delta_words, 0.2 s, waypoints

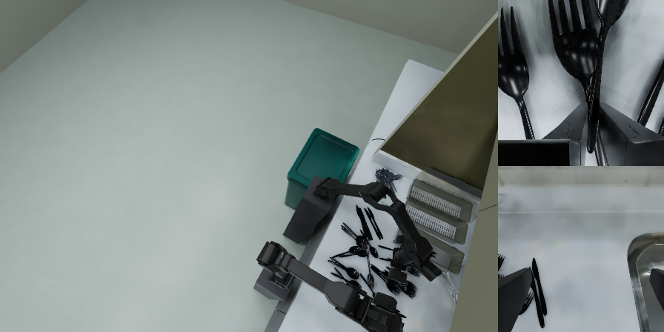R 425 981 -103, 66 63 -41, -53 0 -85, 85. L 633 1246 144, 11 99 -3, -41 2 -91, 6. Camera 1263, 0 90 44, 100 0 0

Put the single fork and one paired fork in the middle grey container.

R right 0 tipaway 0 L up 35 tipaway 0 close 6
